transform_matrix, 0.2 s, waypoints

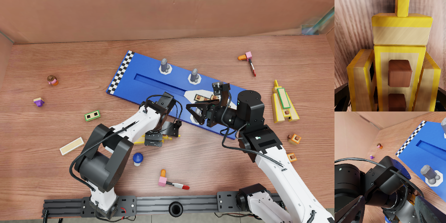R 297 -63 256, 50 79 -37, 43 -59 -68, 57. L 275 77 23, 1 6 -100, -99 11 -1, 88. Camera 32 32 909, 36 -1 -93, -4 -100 0
right matrix: 0.751 0.435 0.497 0.297 -0.177 -0.593 0.786 -0.063 0.637 -0.678 -0.368 0.256; gripper: 0.057
left matrix: -0.114 -0.993 0.015 0.275 -0.992 0.115 0.061 0.077 -0.062 -0.008 -0.998 0.023; gripper: 0.088

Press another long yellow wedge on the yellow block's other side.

right matrix: 0.753 0.438 0.491 0.296 -0.172 -0.589 0.790 -0.063 0.635 -0.679 -0.368 0.256
left matrix: -0.108 -0.994 0.008 0.273 -0.990 0.109 0.086 0.076 -0.086 0.001 -0.996 0.019
